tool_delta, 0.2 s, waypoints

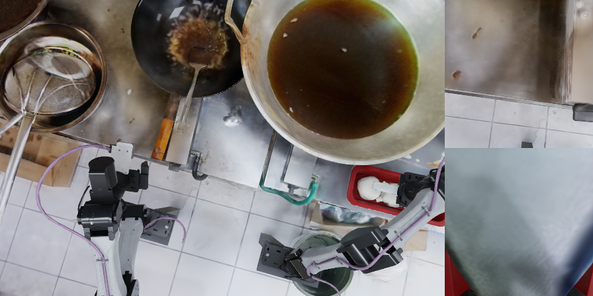R 549 1237 19, 1 100 0, -21 0 -98, 37. L -260 1102 97, 9 81 57, 99 0 -15, 89. Camera 1384, 0 99 12, 100 0 0

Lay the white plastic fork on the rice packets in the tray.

R500499509500498501494 L500500500500500500501
